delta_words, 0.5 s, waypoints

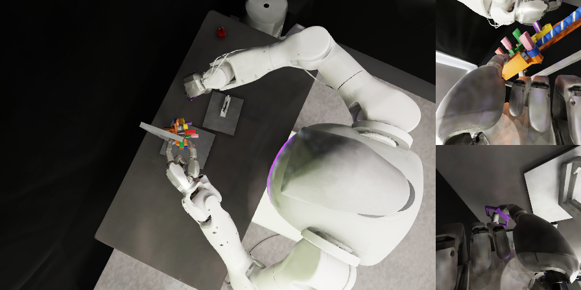R -101 1027 338, -12 96 26, 99 13 1, 12, tips -48 -77 195, -45 -94 195, -29 -70 100, -9 -76 95, 8 -85 85. L -119 802 82, 12 19 97, -99 3 12, 33, tips -47 76 195, -46 118 195, -23 78 97, -4 79 90, 17 85 83. Camera 1089, 0 100 9, 100 0 0

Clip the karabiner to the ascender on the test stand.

R right 4 up 11 near 25 tipnear 8 cw 2 tipleft 2 close 12i500500500 L near 1 close 33m500500500
